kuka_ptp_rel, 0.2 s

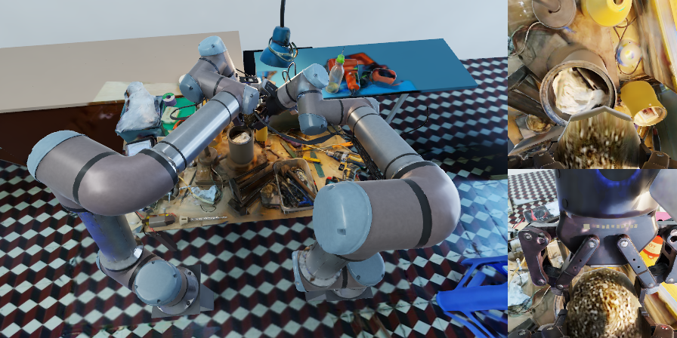R joints 89 -88 110 -127 -53 -245, 535 -17 257, 21 59 -78, 94 -35 -1, 73. L joints 57 -75 87 -107 -109 77, 545 4 245, -11 -32 -94, 94 -34 0, 76. Camera -118 30 1006, 50 -3 -86, -8 -100 -1

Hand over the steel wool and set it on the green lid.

R: PTP_REL {A1 -0.02, A2 -0.12, A3 0.33, A4 -0.67, A5 0.07, A6 -0.01}
R: GRIP(87.3)
L: PTP_REL {A1 -0.06, A2 -0.08, A3 0.14, A4 0.03, A5 0.04, A6 -0.14}
L: GRIP(51.6)
